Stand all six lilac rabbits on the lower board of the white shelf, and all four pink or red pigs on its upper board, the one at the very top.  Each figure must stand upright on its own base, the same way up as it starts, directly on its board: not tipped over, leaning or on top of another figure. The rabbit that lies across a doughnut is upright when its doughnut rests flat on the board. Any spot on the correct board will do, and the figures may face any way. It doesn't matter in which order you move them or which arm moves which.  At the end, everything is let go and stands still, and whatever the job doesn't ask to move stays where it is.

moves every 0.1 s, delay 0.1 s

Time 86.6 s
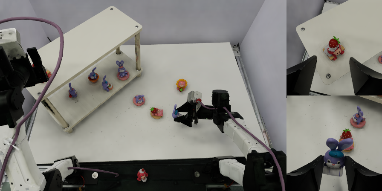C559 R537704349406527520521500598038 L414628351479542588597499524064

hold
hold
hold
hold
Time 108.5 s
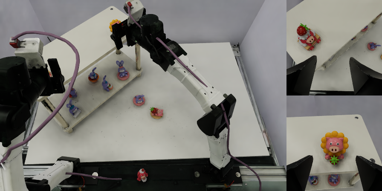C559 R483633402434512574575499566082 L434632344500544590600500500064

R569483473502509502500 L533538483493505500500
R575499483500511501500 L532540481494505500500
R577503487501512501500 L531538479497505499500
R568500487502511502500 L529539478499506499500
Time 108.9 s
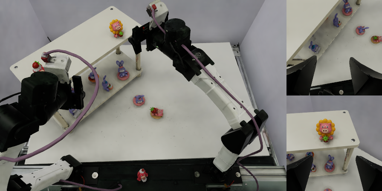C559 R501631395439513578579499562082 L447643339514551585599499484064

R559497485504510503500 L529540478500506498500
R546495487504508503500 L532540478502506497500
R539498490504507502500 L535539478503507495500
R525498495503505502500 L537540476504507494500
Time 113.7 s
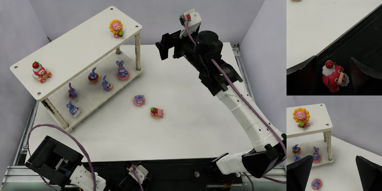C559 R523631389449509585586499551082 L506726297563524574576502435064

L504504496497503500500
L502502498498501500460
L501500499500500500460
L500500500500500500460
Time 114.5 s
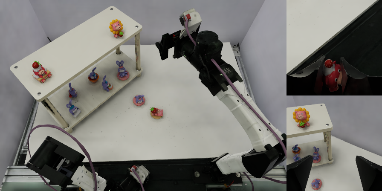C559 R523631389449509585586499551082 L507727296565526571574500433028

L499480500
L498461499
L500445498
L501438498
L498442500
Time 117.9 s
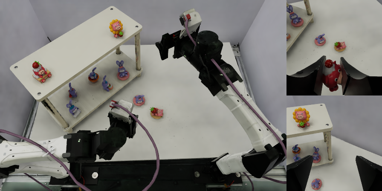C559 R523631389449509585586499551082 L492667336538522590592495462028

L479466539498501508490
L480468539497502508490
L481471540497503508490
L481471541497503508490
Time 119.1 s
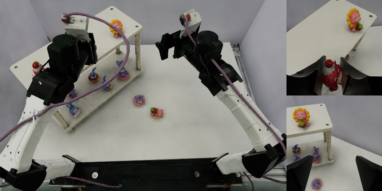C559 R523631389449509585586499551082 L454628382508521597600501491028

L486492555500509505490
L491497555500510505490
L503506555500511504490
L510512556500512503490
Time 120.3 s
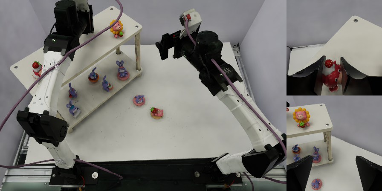C559 R523631389449509585586499551082 L447636421508523597599507490028

L510511509502507500490
L510506507503507500490
L510503506503507500490
L510502505503507500490
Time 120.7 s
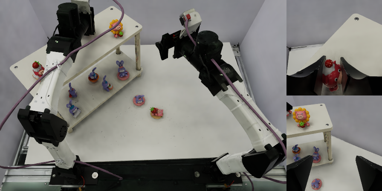C559 R523631389449509585586499551082 L447639422508524597599507490028

L510500504502507500490
L509500503502507500490
L510501503502507500490
L509501503502506500490
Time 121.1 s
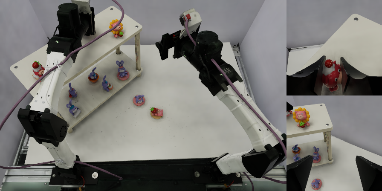C559 R523631389449509585586499551082 L448639423509523597599507489028

L506502502501504500490
L503500501
hold
hold
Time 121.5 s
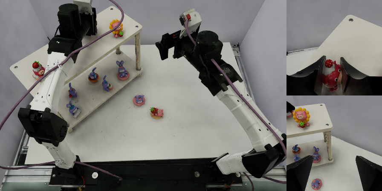C559 R523631389449509585586499551082 L450639423514521597598508484028

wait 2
L499501500
L499501500
L499502500
hold
L499501500500500500540
L500501500500500500540
L500501500499500500540
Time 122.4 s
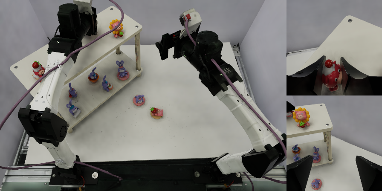C559 R523631389449509585586499551082 L450639423514521597598508484047

L500501500500500500510
L500501500500500499506
hold
hold
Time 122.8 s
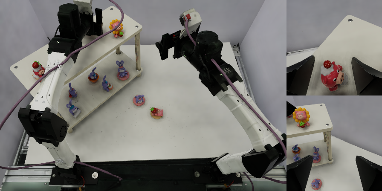C559 R523631389449509585586499551082 L450639423514521597598508484073

hold
hold
hold
L498493490
L497486481
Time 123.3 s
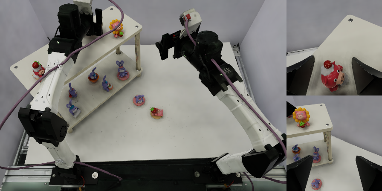C559 R523631389449509585586499551082 L450640424514521597598508484073

L494474464
L491463449
L495462441501502500500
L501469441502504501500
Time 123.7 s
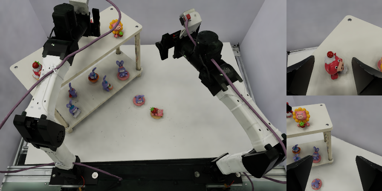C559 R523631389449509585586499551082 L448633416514519597598508484073

L518487444501509501500
L534505447500513502500
L550518449499516503510
L559519451501518502510
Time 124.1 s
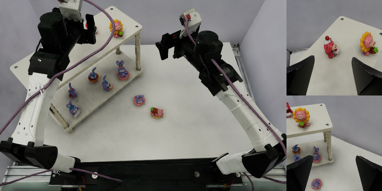C559 R523631389449509585586499551082 L451626398520515597597508479074

L559518454503518502507
L556519457504517501500
L551526463504515501500
L546532469503513501500
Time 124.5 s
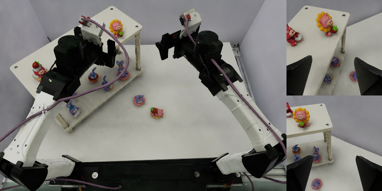C559 R523631389449509585586499551082 L471635382541516590590508458083

L541541475502511501500
L537546479502510500500
L534552482501509500500
L532552484501509499500
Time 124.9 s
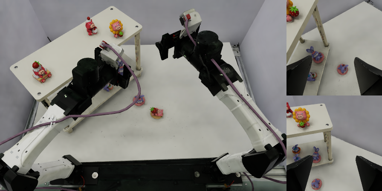C559 R523631389449509585586499551082 L485652373554519582583508444083

L530551486501508498500
L529550486501508498500
L528551485501509497500
L529552484500509496500
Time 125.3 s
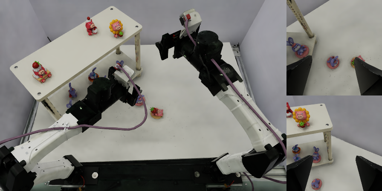C559 R523631389449509585586499551082 L493673367561524576576508436083

L530556485499510496500
L531559483498511497500
L531556484498512496500
L530551484498512495500
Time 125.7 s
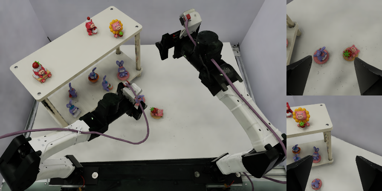C559 R523631389449509585586499551082 L499695362566528569571507430083

L530541488499511494500
L530534491500511494500
L529521496501509493500
L527515499502508493500
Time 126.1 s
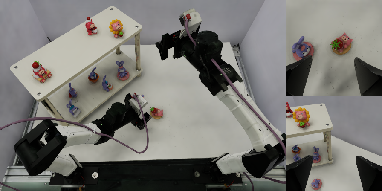C559 R523631389449509585586499551082 L505713358572531562564503423083

L520504499502506493500
L515498498502505494500
L510494497501504496500
L508496497500503497500
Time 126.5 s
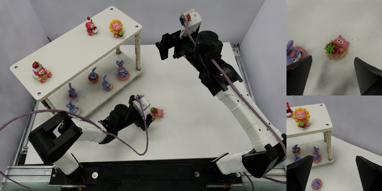C559 R523631389449509585586499551082 L509716359576527559561502421083

L506500496
L505501496
L504502497
L504502498
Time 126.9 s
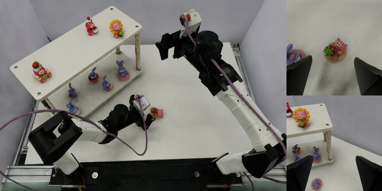C559 R523631389449509585586499551082 L510715359577525558560501420083

L503502498
hold
hold
L500498501
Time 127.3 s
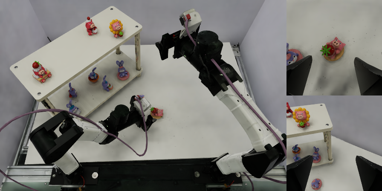C559 R523631389449509585586499551082 L511716358578526557559500419083

L500498502
L500498502
L500498502
L500499502
L500499502
L500499502
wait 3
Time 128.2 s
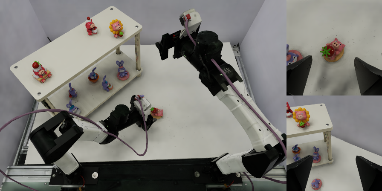C559 R523631389449509585586499551082 L511715358578525557559500419083

hold
L508509505
L516517511
L524525517
L527525520
L527516518503500497500
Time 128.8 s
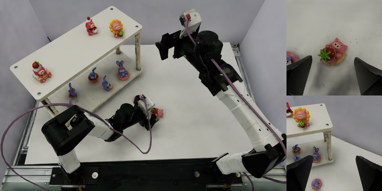C559 R523631389449509585586499551082 L515723362577530556559500419083

L525508516504500496500
L520502512505500496500
L515500510504500496500
L509498506503499497500
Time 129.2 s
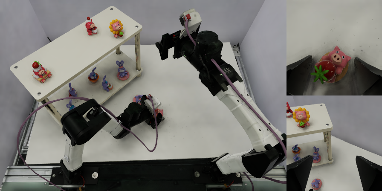C559 R523631389449509585586499551082 L522729366578529555558500418083

L505496503503499497500
L503495501502499498500
L502495501502499498500
L502497500
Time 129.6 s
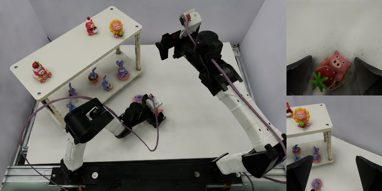C559 R523631389449509585586499551082 L524729367579527556558500418083

L502497500
L501498500
hold
L498500502501499500460
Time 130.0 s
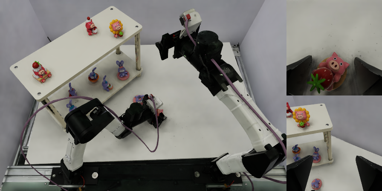C559 R523631389449509585586499551082 L525728367579526556557500418083

L498501501500499500460
L498501501500499500460
L498502500500500500460
L498502500500500501460
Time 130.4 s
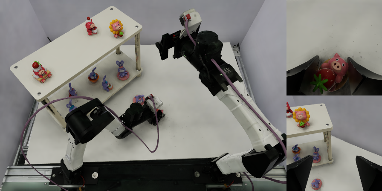C559 R523631389449509585586499551082 L524728367579525556558501419054

L498502500499500501460
L498492499
L497481499
L497463498
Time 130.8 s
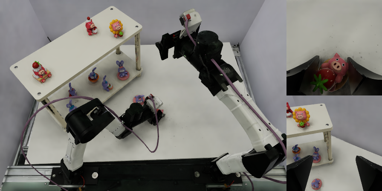C559 R523631389449509585586499551082 L524728367579525556558501419054

L497446498
L499434498
L501433500
L500457500
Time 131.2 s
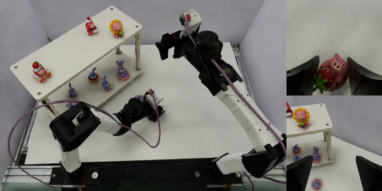C559 R523631389449509585586499551082 L524714367579524557558501419054

L498482498498500502490
L496500497497500504490
L497504497497500503490
L498499499
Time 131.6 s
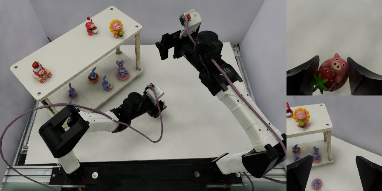C559 R523631389449509585586499551082 L524706367579524557558501419054

L499496499
L499494500
L500492500
L500491501
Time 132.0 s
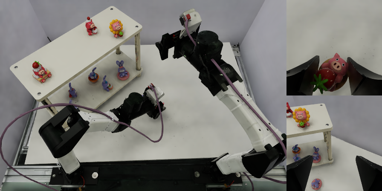C559 R523631389449509585586499551082 L524708366578528556558500419054

L501490501
L502492501
L502496501
L502498500
